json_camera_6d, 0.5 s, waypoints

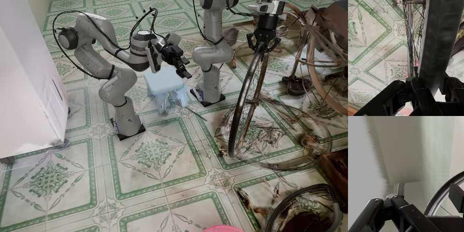R 57 -188 1037, 49 58 -65, 18 66 73, 68. L 350 -241 1053, -12 91 41, 89 28 -36, 27. Camera 1160, -6 -73 -68
{"right": {"position": [0.057, -0.188, 1.037], "rotation": [-0.852, 0.473, -0.223, 0.178, 0.664, 0.727], "gripper": 0.068}, "left": {"position": [0.350, -0.241, 1.053], "rotation": [0.441, -0.320, 0.839, 0.889, 0.280, -0.361], "gripper": 0.027}}

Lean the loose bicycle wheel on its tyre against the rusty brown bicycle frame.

{"right": {"position": [0.056, -0.188, 1.037], "rotation": [-0.852, 0.473, -0.224, 0.179, 0.665, 0.726], "gripper": 0.068}, "left": {"position": [0.473, -0.308, 1.127], "rotation": [-0.110, -0.380, 0.918, 0.989, -0.137, 0.062], "gripper": 0.000}}
